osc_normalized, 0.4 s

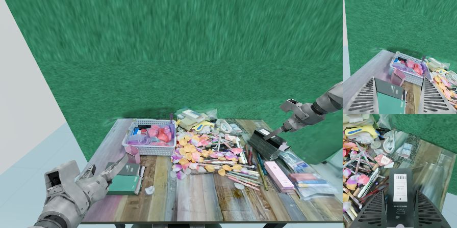R 458 -511 132, 37 20 -91, 48 -88 0, 80. L 207 256 215, 92 -1 -39, 12 -95 30, 119. Base. Camera -117 25 638, 84 1 -54, 1 -100 0

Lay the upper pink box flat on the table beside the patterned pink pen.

[-0.018, 0.050, 0.315, 0.052, -0.072, -0.050, -0.36, 0.000, 0.000, 0.000, 0.000, 0.000, 0.000, -0.98, 0.001, 0.001, 0.003]
